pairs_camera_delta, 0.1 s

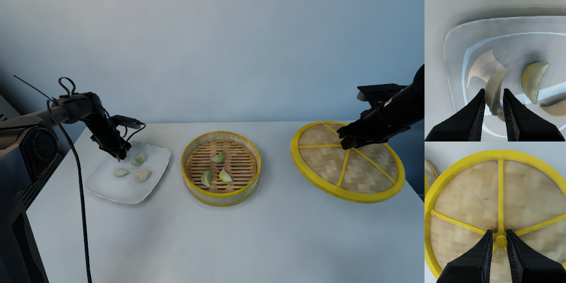R 343 4 467, 0 43 90, 99 -9 5, 18. L -328 46 667, 4 66 75, 94 22 -25, 22. Camera 549, -4 -69 -73

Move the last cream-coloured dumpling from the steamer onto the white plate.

R: rotation rx=+0.1 ry=+0.1 rz=+0.0 grip=-18 | L: position x=-1 y=+15 z=+21 rotation rx=-0.1 ry=+0.5 rz=-0.9 grip=-22
